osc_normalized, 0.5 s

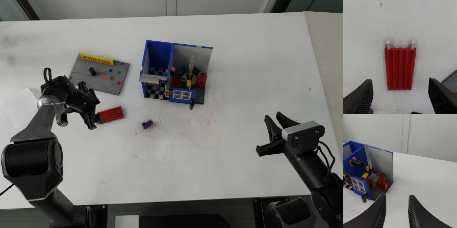R 223 -231 305, 89 25 -38, 27 -96 -1, 25. L 349 274 69, 7 -25 -97, 96 27 0, 63. Camera 4 38 957, 35 -2 -94, -3 -100 1

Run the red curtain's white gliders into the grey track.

[0.000, 0.000, 0.000, 0.000, 0.000, 0.000, 0.50, 0.011, -0.032, -0.189, -0.004, 0.012, -0.009, -0.26]
